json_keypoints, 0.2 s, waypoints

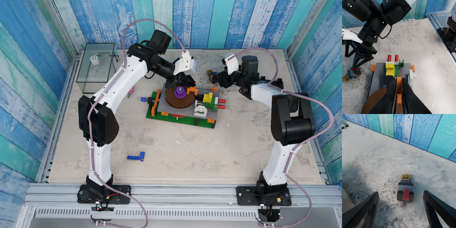R 515 -170 120, 73 48 -50, 55 -83 1, 62. L 345 -28 261, -9 -83 -55, -99 13 -3, 6. Camera -177 29 949, 49 2 -87, 2 -100 -2
{"right": {"points": [427.7, -227.3, 179.5, 492.0, -136.1, 119.3, 537.4, -204.5, 120.1]}, "left": {"points": [356.0, 71.6, 327.3, 332.1, -26.2, 260.7, 357.8, -29.5, 261.4]}}

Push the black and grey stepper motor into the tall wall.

{"right": {"points": [442.7, -233.7, 148.2, 502.1, -140.4, 86.1, 549.8, -206.9, 85.8]}, "left": {"points": [353.8, 70.3, 329.6, 328.7, -29.4, 266.9, 348.4, -32.5, 267.0]}}
